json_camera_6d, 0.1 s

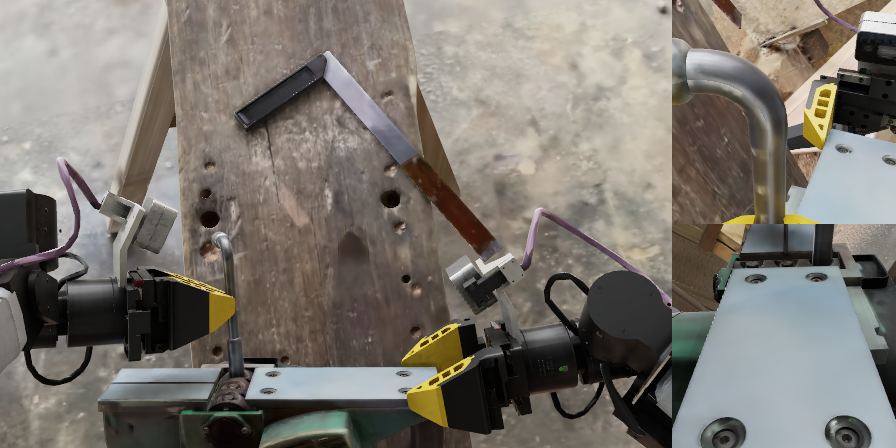R 72 138 733, -98 19 6, 2 -18 98, 75. L -104 73 753, 94 -2 35, 35 11 -93, 8. Camera 839, 0 -35 -94
{"right": {"position": [0.072, 0.138, 0.733], "rotation": [-0.194, -0.966, -0.172, 0.023, -0.179, 0.984], "gripper": 0.075}, "left": {"position": [-0.104, 0.073, 0.753], "rotation": [0.016, -0.994, -0.109, 0.348, 0.108, -0.931], "gripper": 0.008}}

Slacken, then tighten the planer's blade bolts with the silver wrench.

{"right": {"position": [0.072, 0.138, 0.733], "rotation": [-0.194, -0.966, -0.172, 0.022, -0.180, 0.983], "gripper": 0.065}, "left": {"position": [-0.105, 0.072, 0.751], "rotation": [0.004, -0.993, -0.117, 0.406, 0.109, -0.907], "gripper": 0.000}}
